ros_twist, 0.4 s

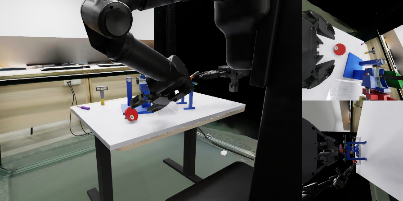R 292 -133 160, 37 91 -17, -93 38 1, 7. L 267 285 54, 74 31 -60, 13 -94 -32, 82. Camera -407 690 313, 79 -55 -26, -57 -82 0

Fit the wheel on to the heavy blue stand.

right_twist: {linear: {x: 0.000, y: 0.000, z: 0.000}, angular: {x: 0.00, y: 0.00, z: 0.00}}
right_gripper: {position: 0.007}
left_twist: {linear: {x: 0.052, y: 0.023, z: -0.042}, angular: {x: 0.00, y: 0.00, z: 0.00}}
left_gripper: {position: 0.082}
